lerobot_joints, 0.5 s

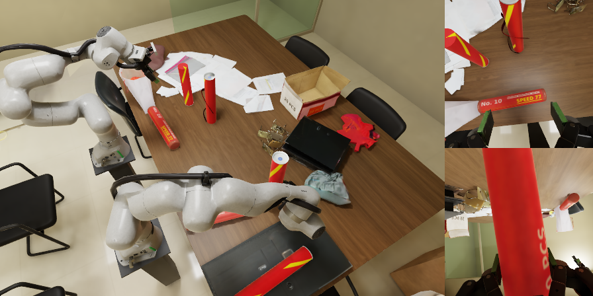R joints -27 48 1 -80 59 91 49, 667 -378 258, 11 91 -40, -99 12 0, 67. L joints 6 -62 6 -161 1 126 10, 348 363 496, 47 1 -88, 1 -100 0, 88. Camera 164 -780 1363, 27 52 -81, 89 -46 0
{"right_j1.pos": -27.5, "right_j2.pos": 48.4, "right_j3.pos": 0.6, "right_j4.pos": -80.1, "right_j5.pos": 59.0, "right_j6.pos": 91.0, "right_j7.pos": 48.8, "right_grip.pos": 76, "left_j1.pos": 6.1, "left_j2.pos": -62.2, "left_j3.pos": 5.7, "left_j4.pos": -160.6, "left_j5.pos": 1.2, "left_j6.pos": 126.4, "left_j7.pos": 10.4, "left_grip.pos": 100}

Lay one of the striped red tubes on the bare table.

{"right_j1.pos": -7.7, "right_j2.pos": 31.8, "right_j3.pos": -0.3, "right_j4.pos": -99.2, "right_j5.pos": 49.6, "right_j6.pos": 115.3, "right_j7.pos": 57.7, "right_grip.pos": 30, "left_j1.pos": 6.1, "left_j2.pos": -62.2, "left_j3.pos": 5.7, "left_j4.pos": -160.6, "left_j5.pos": 1.2, "left_j6.pos": 126.4, "left_j7.pos": 10.4, "left_grip.pos": 100}
